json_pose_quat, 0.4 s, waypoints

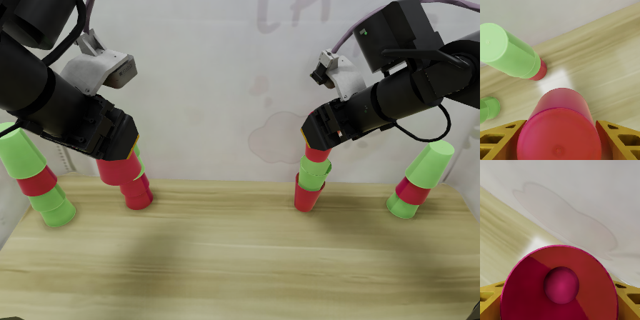R 311 -120 220, 54 32 -78, 51 -86 0, 59. L 234 212 270, 44 -20 -87, -44 -90 -2, 46. Camera -84 56 544, 70 -6 -71, -6 -100 2
{"right": {"position": [0.311, -0.120, 0.220], "rotation": [0.090, -0.909, -0.251, -0.320], "gripper": 0.059}, "left": {"position": [0.234, 0.212, 0.270], "rotation": [0.050, 0.942, -0.220, 0.247], "gripper": 0.046}}

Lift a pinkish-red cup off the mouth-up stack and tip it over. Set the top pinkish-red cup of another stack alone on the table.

{"right": {"gripper": 0.047}, "left": {"position": [0.123, 0.172, 0.152], "rotation": [0.098, 0.894, -0.369, 0.234], "gripper": 0.036}}
